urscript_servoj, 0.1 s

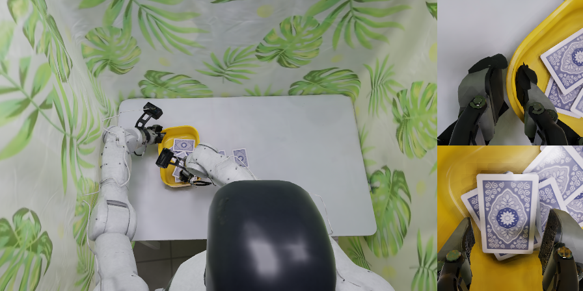R joints -26 -108 13 -31 -43 -14 53, 461 176 37, 17 35 -92, 92 -39 2, 64. L joints 34 -71 -65 -30 61 -41 -36, 616 271 52, 46 -43 -78, -56 -82 11, 8. Camera 55 43 1251, 39 0 -92, -2 -100 -1
servoj([-0.4484, -1.8830, 0.2262, -0.5497, -0.7522, -0.2440, 0.9232]) # right
rq_move(119) # right
servoj([0.6021, -1.2344, -1.1312, -0.5311, 1.0683, -0.7124, -0.6334]) # left
rq_move(238) # left

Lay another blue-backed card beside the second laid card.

servoj([-0.4524, -1.9214, 0.2172, -0.4675, -0.7607, -0.2654, 0.8842]) # right
rq_move(120) # right
rq_move(255) # left
